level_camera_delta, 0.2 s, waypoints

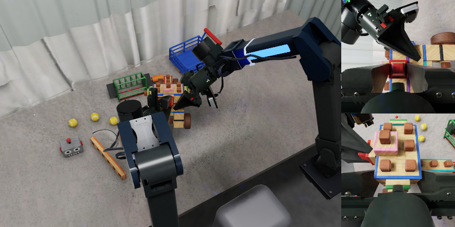R 14 836 660, -71 67 -24, -2 32 95, 63. L -8 792 620, 49 27 83, -1 95 -31, 30. Camera 1037, 0 81 59, 100 1 0

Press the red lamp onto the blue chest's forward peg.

R496489473492490506459 L486500508502493503470
